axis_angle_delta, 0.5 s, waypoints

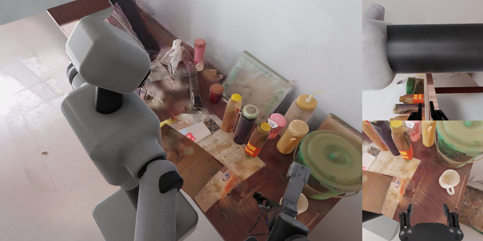R 255 -427 222, 50 24 -83, 36 -93 -4, 70. L 97 96 8, 29 -96 1, 0 -1 -100, 18. Camera -93 -424 937, 36 46 -81, 79 -61 0

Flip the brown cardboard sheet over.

left position: -0.2 0.1 -0.1; rotation: 0.89 0.44 -0.14 0.6; gripper: 0.0
